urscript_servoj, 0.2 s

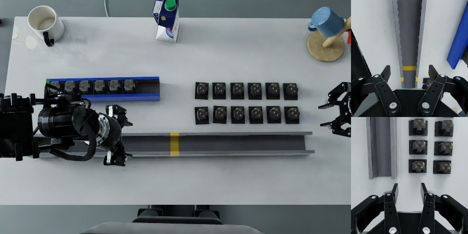R joints 99 -38 -86 62 73 38 -38, 334 -417 111, 4 25 -97, 100 -1 4, 45. L joints -108 28 43 -109 -82 20 12, 272 111 125, 0 -31 -95, 100 0 0, 78. Camera 149 -1 904, 23 -1 -97, -1 -100 1
servoj([1.7227, -0.6678, -1.4938, 1.0879, 1.2731, 0.6560, -0.6704]) # right
rq_move(123) # right
servoj([-1.8790, 0.4974, 0.7425, -1.8965, -1.4292, 0.3555, 0.2137]) # left
rq_move(27) # left

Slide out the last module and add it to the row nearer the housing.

halt
